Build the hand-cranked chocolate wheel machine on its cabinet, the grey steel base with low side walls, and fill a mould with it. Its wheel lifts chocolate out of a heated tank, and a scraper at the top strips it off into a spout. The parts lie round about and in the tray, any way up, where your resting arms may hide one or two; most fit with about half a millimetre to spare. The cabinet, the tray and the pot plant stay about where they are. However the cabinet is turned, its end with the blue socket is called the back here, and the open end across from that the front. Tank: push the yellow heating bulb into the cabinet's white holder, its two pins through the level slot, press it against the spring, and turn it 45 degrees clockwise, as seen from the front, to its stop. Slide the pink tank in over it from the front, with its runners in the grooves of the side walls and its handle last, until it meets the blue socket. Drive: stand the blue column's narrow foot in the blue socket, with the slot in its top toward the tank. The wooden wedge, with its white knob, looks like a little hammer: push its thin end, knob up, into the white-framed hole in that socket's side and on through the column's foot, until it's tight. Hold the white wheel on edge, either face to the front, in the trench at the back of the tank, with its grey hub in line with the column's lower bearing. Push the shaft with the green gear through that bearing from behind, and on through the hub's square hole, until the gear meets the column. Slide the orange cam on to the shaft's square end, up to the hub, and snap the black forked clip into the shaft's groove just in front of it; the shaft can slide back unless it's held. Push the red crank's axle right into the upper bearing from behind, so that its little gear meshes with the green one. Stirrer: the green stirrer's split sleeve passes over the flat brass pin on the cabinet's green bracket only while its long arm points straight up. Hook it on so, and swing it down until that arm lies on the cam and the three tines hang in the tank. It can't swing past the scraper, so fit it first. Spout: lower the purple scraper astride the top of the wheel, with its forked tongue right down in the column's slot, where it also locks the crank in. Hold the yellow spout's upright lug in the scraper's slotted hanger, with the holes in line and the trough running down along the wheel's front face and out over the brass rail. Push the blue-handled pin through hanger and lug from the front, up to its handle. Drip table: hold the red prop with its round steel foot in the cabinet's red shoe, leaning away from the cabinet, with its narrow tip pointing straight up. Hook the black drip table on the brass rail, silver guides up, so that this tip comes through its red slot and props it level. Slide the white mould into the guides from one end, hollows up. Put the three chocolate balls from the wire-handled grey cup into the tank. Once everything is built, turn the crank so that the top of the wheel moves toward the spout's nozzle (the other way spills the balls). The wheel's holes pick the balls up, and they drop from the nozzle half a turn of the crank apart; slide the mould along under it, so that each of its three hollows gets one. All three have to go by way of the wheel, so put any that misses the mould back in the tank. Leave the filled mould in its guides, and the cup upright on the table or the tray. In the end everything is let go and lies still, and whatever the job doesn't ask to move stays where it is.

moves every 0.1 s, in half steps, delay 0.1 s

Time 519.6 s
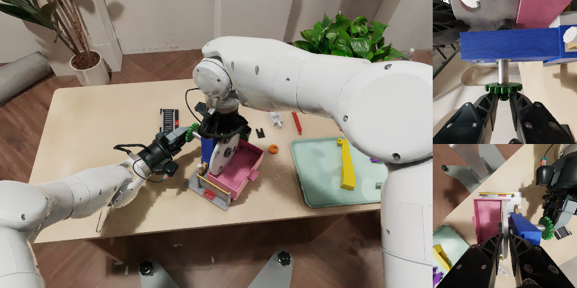C557 R505658355503600501416502555009e553562300 L481672375572499570500600502016e417612284

L504500500
L502500502
L500500502
L498500500
L498500498
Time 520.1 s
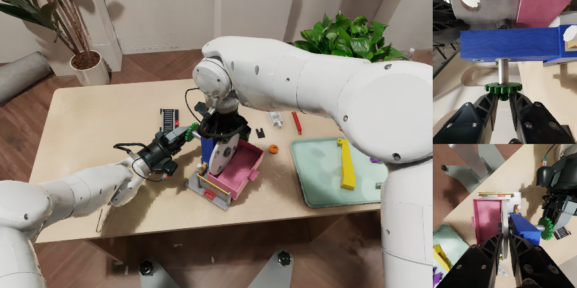C557 R505658355502600502416501555009e553562300 L480672375572499569500600501016e417612284

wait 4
L500500496
L504500494
L506500494
L508500493
L513500491
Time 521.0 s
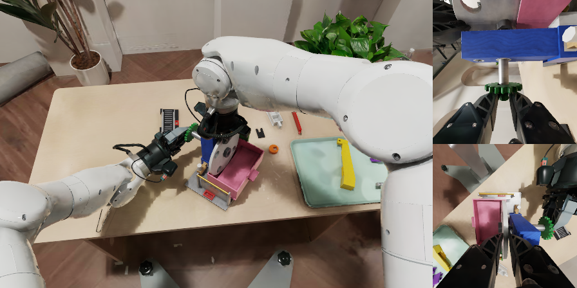C557 R505658355502600501416501555009e553562300 L480672375572499569500600502016e417612284

L519502489
L519502487
L500500500500500500490
L500500500
hold
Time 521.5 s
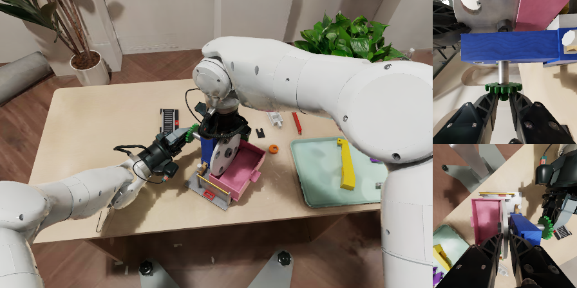C557 R505658355503600501416502555009e553562300 L481672374572499570500600502016e416611284

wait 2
L504500498
L506502496
L508502497498502500490
L510502495
L512502495
L512502495498502498490
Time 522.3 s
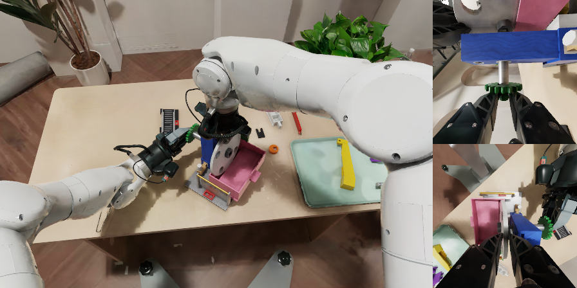C557 R505658355503600501416502555009e553562300 L481672374572499570499600502016e416611284

L512502495
L512502495
L512502495
L512502495
L512502495
L512502495
L512502495
L512502495
L510502497
L508502497
L506502498
L506502500
L510502497
L517502491
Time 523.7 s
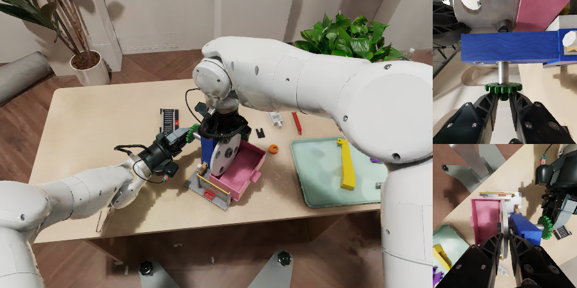C557 R505658355503600501416502555009e553562300 L481672374572499570500600501016e416612284

L517502491
L521502489
L523502487
L523502487
R496498502 L527502484
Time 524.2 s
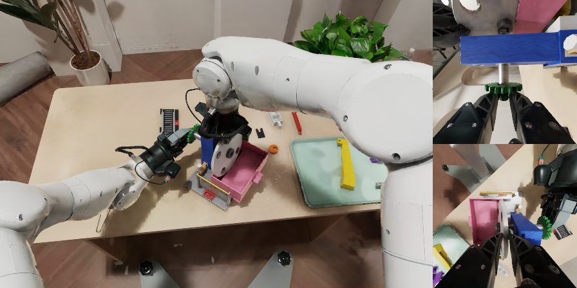C557 R506658355503600501416502555010e553562300 L482672374571499571500600502016e416611284

R496498502 L531502482496506498490
R496498502 L531502482496506498490
R494498502 L535502478498506498490
R494498502 L540502476498508498490
R494498502 L540504476496508498490
